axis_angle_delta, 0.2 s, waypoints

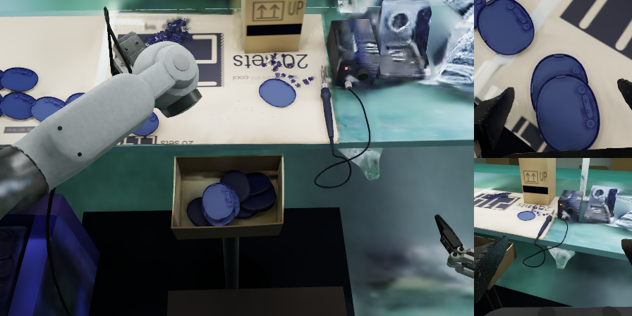R 422 -327 199, 94 26 -23, 27 -96 0, 100. L 738 209 35, 42 34 -84, 63 -77 0, 90. Camera 110 10 845, 53 -1 -85, -2 -100 0

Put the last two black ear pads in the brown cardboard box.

left position: -0.1 0.0 -0.3; rotation: -0.33 0.63 0.70 0.3; gripper: 9.0
